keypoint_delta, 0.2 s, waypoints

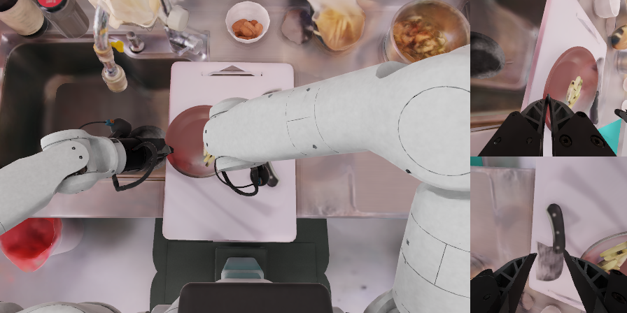R 64 751 179, 26 95 16, -95 28 -11, 50. L -167 805 191, 51 82 27, 80 -57 20, 3. Camera 861, -1 98 21, 100 1 0

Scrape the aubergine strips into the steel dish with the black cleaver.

R500500500504500500495502499 L499505499498500497506496499
